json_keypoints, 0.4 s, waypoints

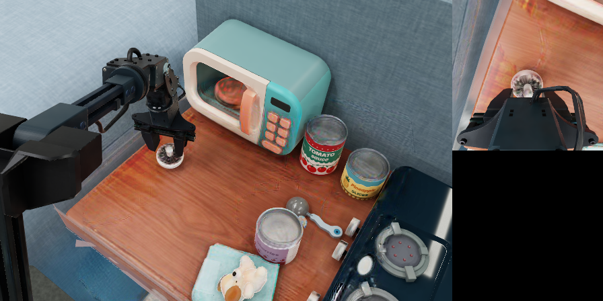R 342 161 52, 1 -1 -100, 42 -91 1, 36. Camera 67 -192 600, 47 39 -79, 64 -77 0
{"arm": {"points": [341.5, 162.4, 172.5, 330.8, 186.4, 52.1, 354.1, 136.0, 52.8]}}

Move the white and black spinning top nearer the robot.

{"arm": {"points": [341.1, 161.7, 161.6, 329.2, 186.2, 41.5, 352.1, 136.2, 41.6]}}
